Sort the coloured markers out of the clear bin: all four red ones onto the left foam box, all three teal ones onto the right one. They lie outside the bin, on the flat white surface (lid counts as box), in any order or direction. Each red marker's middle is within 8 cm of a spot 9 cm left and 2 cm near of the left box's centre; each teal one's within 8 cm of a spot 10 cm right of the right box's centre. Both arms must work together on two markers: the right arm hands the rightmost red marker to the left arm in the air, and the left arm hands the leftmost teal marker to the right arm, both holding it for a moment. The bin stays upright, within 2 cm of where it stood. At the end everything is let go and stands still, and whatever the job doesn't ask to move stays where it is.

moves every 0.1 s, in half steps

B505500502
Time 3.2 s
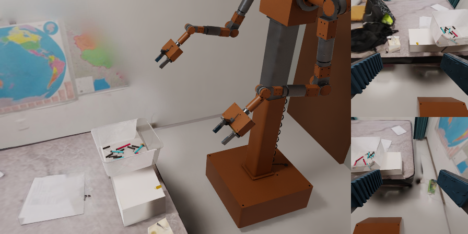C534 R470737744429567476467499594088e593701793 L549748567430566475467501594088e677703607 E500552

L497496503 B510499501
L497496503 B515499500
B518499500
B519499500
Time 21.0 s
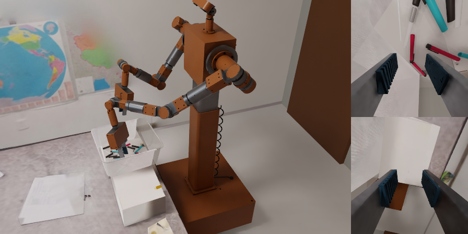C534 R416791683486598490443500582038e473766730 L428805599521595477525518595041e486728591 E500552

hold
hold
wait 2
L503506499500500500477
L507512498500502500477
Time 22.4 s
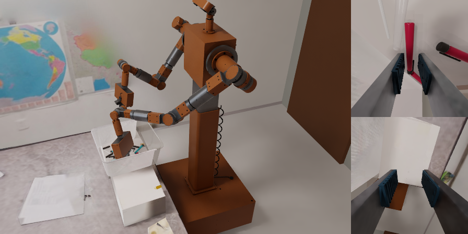C534 R416791683486598490443500582038e473766730 L434819596521595477526517595020e491736589 E500552

L501510498500500500481
L503504499500500500481e501504490
L502502501500500500490e501504490
L499502497499500502492
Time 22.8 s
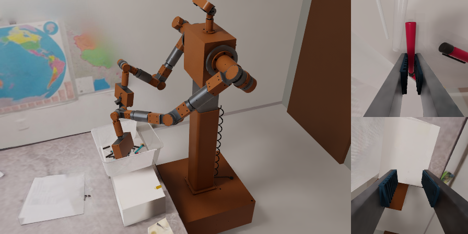C534 R416791683486598490443500582038e473766730 L434820595521595477527518595009e491736588 E500552

L500500500500500500492
L503500499500500500492
L497484501
L497472503
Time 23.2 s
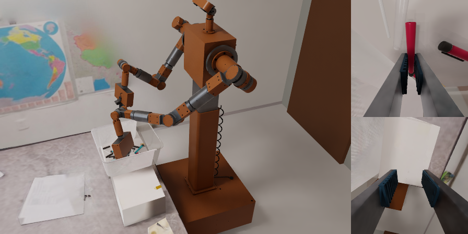C534 R416791683486598490443500582038e473766730 L434819595521595476527518595009e492737587 E500552

L496458505
L494448504
L494460504
L497472503
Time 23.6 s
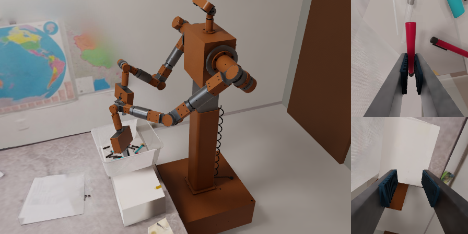C534 R416791683486598490443500582038e473766730 L433810596520595476527518595009e491736586 E500552

L499486502
hold
hold
hold
L500490500
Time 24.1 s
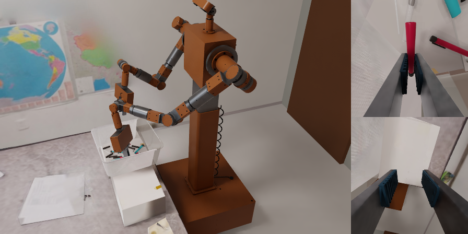C534 R416791683486598490443500582038e472766730 L433808596520595476527518595009e491735586 E500552

L500478500
R500500500 L498454499502496501492
R500496500503498499500 L499436497504490499492
R506482489506486496500 L506424483508474501492
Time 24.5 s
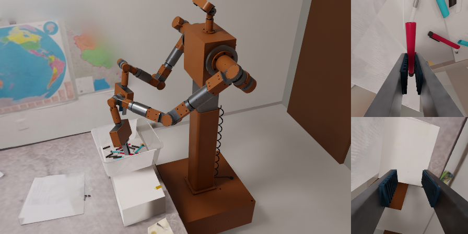C534 R416789682487599491441500581038e471765729 L434797596523595480520515597009e490734583 E500552

R509468480506476494500 L515418469510460501492
R520462456507466492500 L526432446513452500492
R531460437510460491500 L534444427516446502492
R540474417512462491500 L544468407514450503492
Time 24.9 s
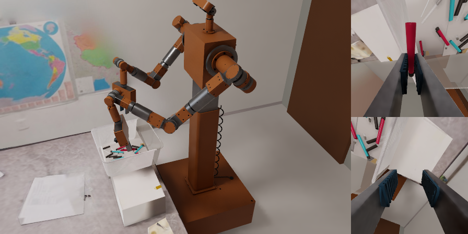C534 R422782672496600495422499563038e464758721 L440782583525597499483505598009e494737572 E500552

R546488402509464493500 L552490397512458502492
R554502392506472494500 L556512390508474501492
R557514389503484497500 L558532385503486499492
R555540394503492499500 L556556390501494498493
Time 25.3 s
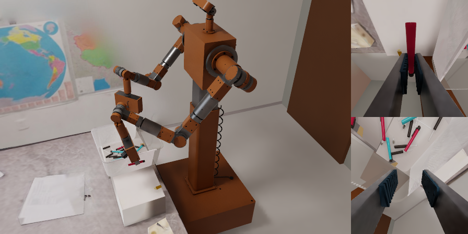C534 R433784649500600499412500548038e467753706 L452786560525597509465500594009e505746558 E500552

R552562402 L553574400
R546574419 L545586416
R540584436 L537592432
R527578461 L526582456
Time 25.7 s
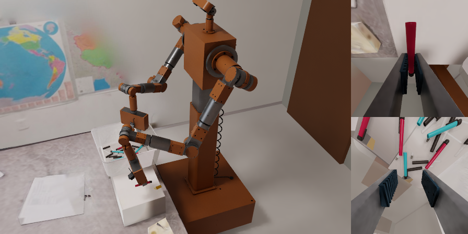C534 R441800632500600500412500547038e476752698 L461804543524597509465500594009e516752548 E500552

R516570480 L517572476
R506548494 L510546491
R504524501 L504524499
R502512501 L500512500
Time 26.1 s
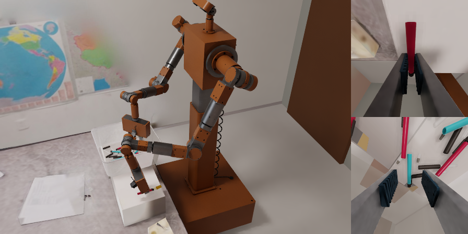C534 R443809630500600500412500547038e478753697 L462813541525596509465500594009e520753547 E500552

hold
hold
hold
R500506500498500499481 L500506500
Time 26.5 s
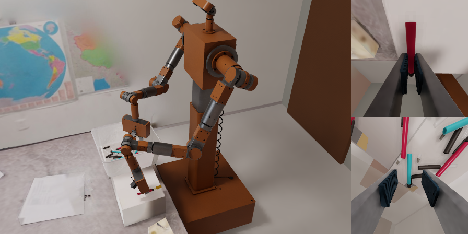C534 R443809630500600500412500547033e478753698 L462813541525596509465500594009e520754547 E500552

R500510500498500499481 L500510500
R503518499500500500490 L502520501
R503528497 L502528501
R503534499 L502526501499500502492
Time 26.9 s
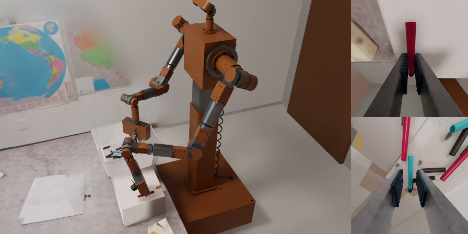C534 R443814629500600499412501547020e479753698 L462817541524597509465500594009e520754547 E500552

R500536500 L502524501
R502534501 L502516501500500500514
R501530503 L500506500500500500514
R500522500 L501496498500500500508
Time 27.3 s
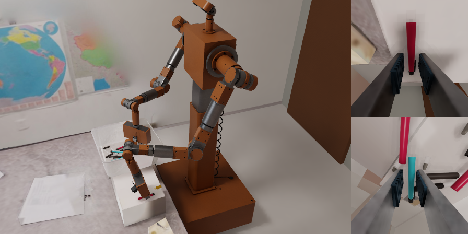C534 R443820629500600499412501547020e480754698 L462820541524597509465500594021e521755547 E500552

R500514500 L501490498
R500506500500500500481 L499474497
R502502501500500500481 L497456497
R500500500500500500491e490500505 L496442494
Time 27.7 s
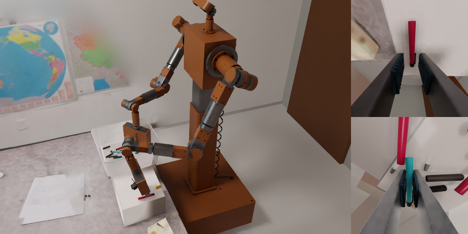C534 R444822629500600499412501547009e480754699 L463813541524597509465500594021e520754547 E500552

R500502500500500500493e489500507 L496434492
R497502503500500500493 L496438492
R499500502500500500493 L496444494
R500484500 L497460497
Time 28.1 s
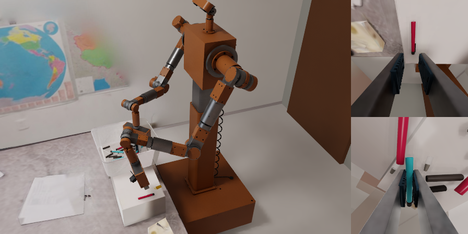C534 R444821629500600499412500547009e479754699 L462801539524597509465500594021e518751545 E500552

R500470500 L497476497
R498458499 L499490497
R501448498
R499460497
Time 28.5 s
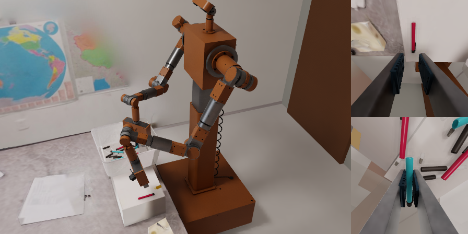C534 R443813630500600500412500547009e478754699 L462798539524597509465500594021e517750545 E500552

R499474497
R500486500
hold
hold
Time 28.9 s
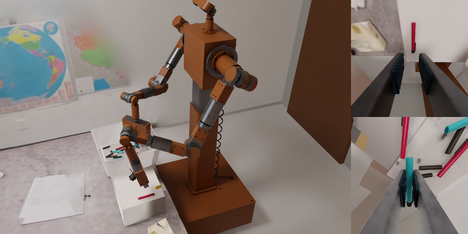C534 R443810630500600500412500547009e477753698 L462798539524597509465500594021e517750545 E500552

hold
R499490502500508500493 L499490504
R496478505501516498493 L498478506
R482454519500532500493 L489460524
R471434532500548500493 L485446541
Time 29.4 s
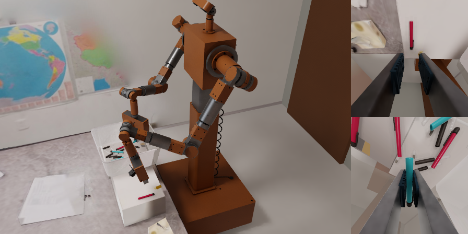C534 R442802633501600500423500563008e476752698 L461792542524597509464501593021e514749547 E500552

R456424552498556499493 L476444568
R443418569499560502493 L469446587
R429430585500552500493 L461464607
R419440594498544499493 L458482621
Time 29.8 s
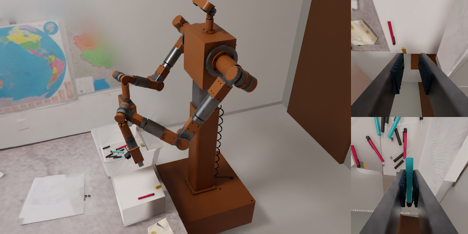C534 R429786649501600500455501589008e469752703 L454782562524597509464500593021e505746559 E500552

R414472603499530502493 L457494631
R415498605499514502493 L455500635
R420532605502506501493 L456518633497492503500
R422558599 L457534629495482507500
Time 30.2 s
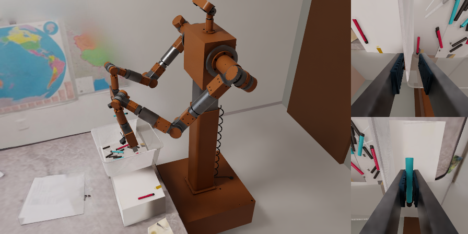C534 R410788671500600499465500593008e460754716 L444784590521597508459501591021e499745578 E500552

R435578587 L467556616492468510500
R445590576 L470576602489456513500
R463590555 L479586582488452515500
R478584539 L486590561488450517500
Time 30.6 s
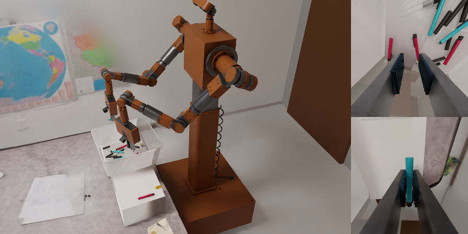C534 R399807685499600500465500594008e459758728 L437801610507600504430502572021e504750593 E500552

R491564520 L495578538491460514500
R500546506 L502564518492470510500
R502524501 L504540508496484505500
R500506500 L505520504500496500500
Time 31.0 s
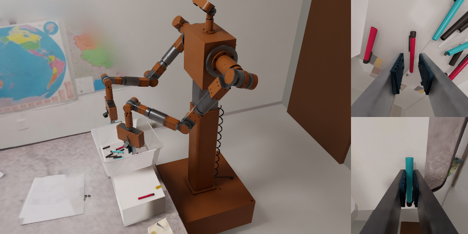C534 R398815686500600500465500594008e461760729 L437812613501600499418501557021e511755598 E500552

L500508500e497502486
Le495500485
hold
hold
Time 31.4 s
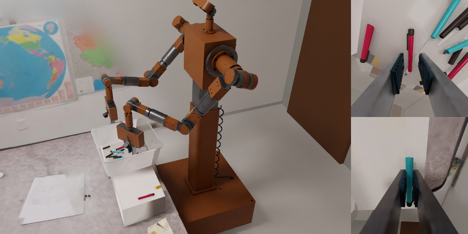C534 R399815686500600500465500594008e461760729 L437813614501600500418501557021e511755597 E500552

hold
hold
hold
R500506500 L502506501
R500510500 L503510503500502500500
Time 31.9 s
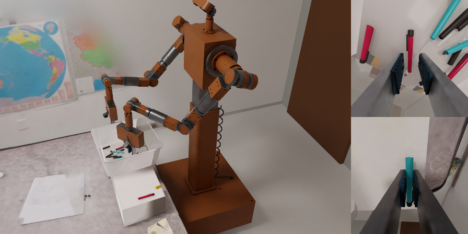C534 R398815686500600500465500594008e461760729 L437813614500600500418500557021e511755597 E500552

R502518501 L505520504500504500500
R503528499 L507530505
R503528499 L505532504
R502522501498500499493 L503530503498502499500e501504485
